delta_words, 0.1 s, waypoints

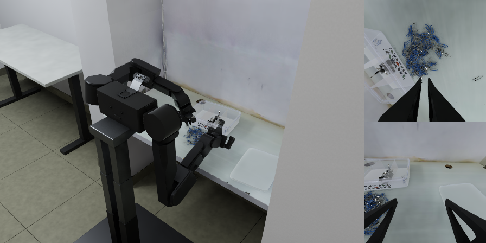R 228 1094 1461, 61 36 71, 76 -1 -65, 99. L 36 1120 1611, 22 97 9, -85 24 -47, 13. Camera 1214, 0 56 83, 100 0 0

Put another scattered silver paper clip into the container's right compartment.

R close 1 L left 20 down 2 near 5 cw 3 tipleft 2 open 2
